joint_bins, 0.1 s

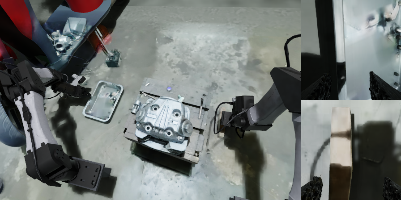R joints 7 152 55 29 0 8, 367 -267 79, 36 3 -93, -1 -100 -3, 61. L joints 42 174 123 -47 27 46, 386 552 78, 21 -43 -88, -9 -90 42, 42. Camera 56 -19 849, 41 20 -89, 21 -97 -12

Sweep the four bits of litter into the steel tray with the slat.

130 129 128 130 130 131 167 128 130 130 128 128 128 114
